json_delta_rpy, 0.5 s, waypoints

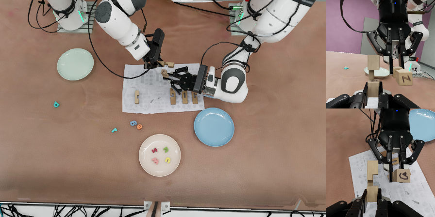R 385 5 208, 0 50 -86, 96 -24 -14, 20. L 436 35 177, -27 -96 -2, -95 27 14, 20. Camera 876 25 1043, -31 0 -95, -1 100 0

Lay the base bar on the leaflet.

{"right": {"position": {"x": -0.6, "y": 2.2, "z": -0.8}, "rotation": {"roll": 0.3, "pitch": -1.0, "yaw": -0.4}, "grip": 0.00}, "left": {"position": {"x": -0.1, "y": 0.2, "z": -0.2}, "rotation": {"roll": -0.1, "pitch": 0.0, "yaw": 0.0}, "grip": 0.00}}
